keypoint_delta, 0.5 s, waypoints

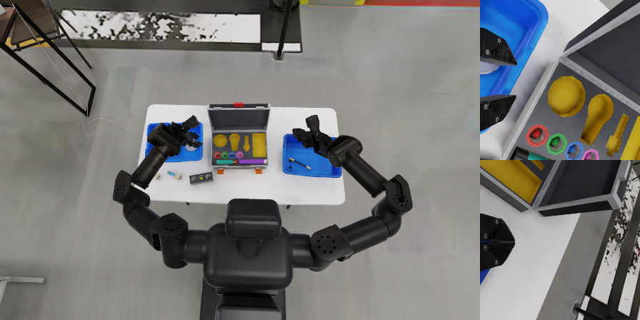R 279 1130 530, -34 71 62, 88 0 48, 0. L -231 1207 510, 39 90 20, 48 -1 -88, 38. Camera 1330, 0 95 32, 100 0 0

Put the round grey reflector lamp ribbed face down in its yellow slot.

R500500500 L443522519497504504482504507
